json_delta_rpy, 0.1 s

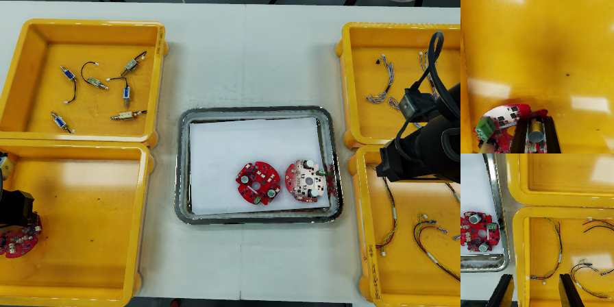R 238 -271 138, -1 0 -100, 4 -100 0, 47. L 145 424 42, -10 -9 -99, 23 -97 6, 15. Camera 125 11 589, 29 1 -96, 2 -100 -1

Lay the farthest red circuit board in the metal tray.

{"left": {"position": {"x": 0.3, "y": 0.7, "z": 6.0}, "grip": 0.00}}
